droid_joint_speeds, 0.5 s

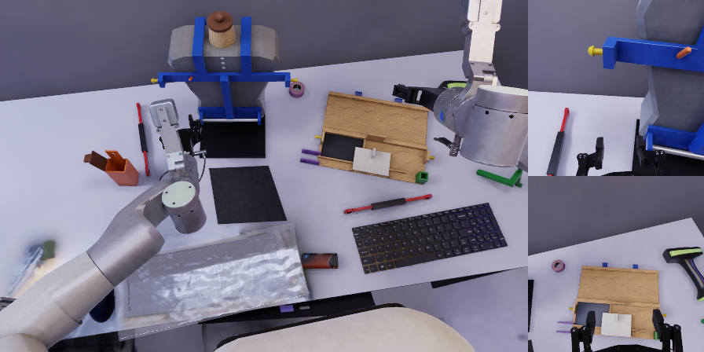R joints 101 80 -91 -129 143 19 -79, 440 -332 315, 67 -24 -71, -33 -94 0, 70. L joints -49 36 76 -96 -76 2 57, 587 119 133, 93 -1 -37, 0 -100 5, 41. Camera 124 29 848, 38 -9 -92, -22 -98 0

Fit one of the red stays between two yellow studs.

[0.00, 0.00, 0.00, 0.00, 0.00, 0.00, 0.00, 0.00, -0.06, -0.06, -0.13, 0.32, -0.40, 0.26, 0.03, 0.41]
